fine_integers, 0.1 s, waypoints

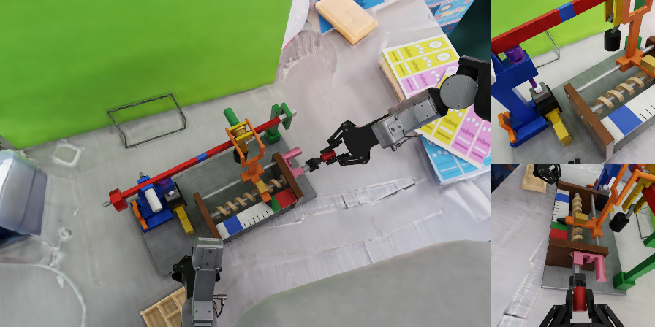R 359 -196 99, 1 83 -55, 95 15 25, 16. L 270 114 50, 75 -12 -65, -32 -93 -20, 0. Camera 117 64 928, 32 -11 -94, -32 -95 0
35884,-19565,9892,-14100,-19032,-10319,1611,27047,11406,5043,-27458,5881,-12956,0

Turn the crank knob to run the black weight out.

37497,-19557,9974,-14087,-19085,-10237,1384,27034,11447,4980,-27525,5972,-12865,0
